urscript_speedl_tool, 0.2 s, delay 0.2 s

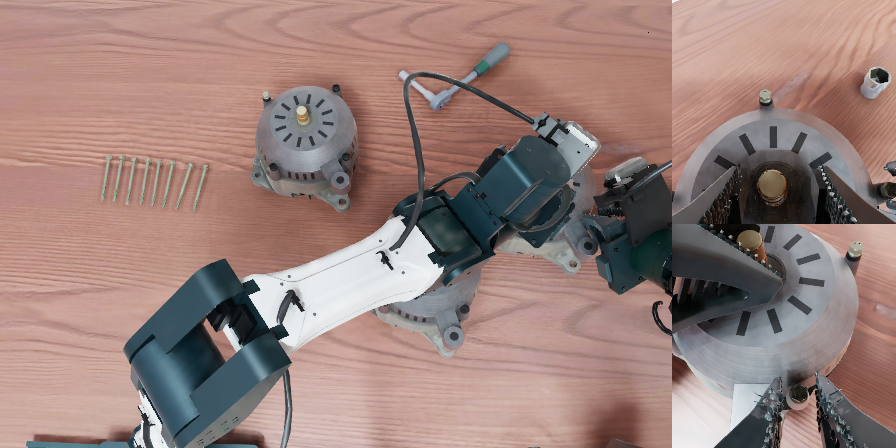R 251 779 291, -38 65 66, 88 2 48, 18. L 198 758 338, 59 58 56, 69 0 -73, 29. Camera 921, -6 93 35, 100 7 0

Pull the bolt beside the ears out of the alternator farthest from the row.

speedl(in_tool([0.000, -0.002, 0.001, 0.00, 0.00, 0.00]), a=5) # right
rq_move(207) # right
speedl(in_tool([0.000, 0.004, 0.000, -0.02, 0.00, 0.01]), a=5) # left
rq_move(255) # left
